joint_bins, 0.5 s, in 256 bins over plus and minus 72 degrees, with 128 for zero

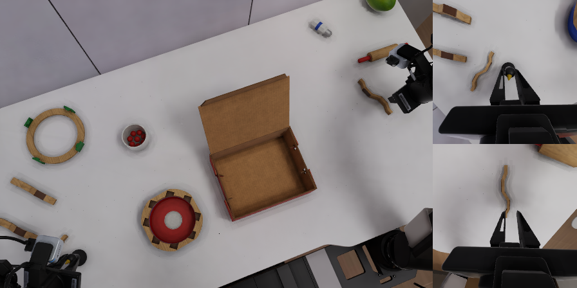R joints -26 109 -77 45 11 -40, 322 -454 52, 24 7 -97, 26 -97 0, 22. L joints 20 85 -37 21 -23 47, 244 349 44, 41 -25 -88, -51 -86 1, 20. Camera 171 51 843, 24 -9 -97, -36 -93 0

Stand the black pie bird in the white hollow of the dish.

128 128 128 128 128 128 58 109 122 111 148 135 116 0
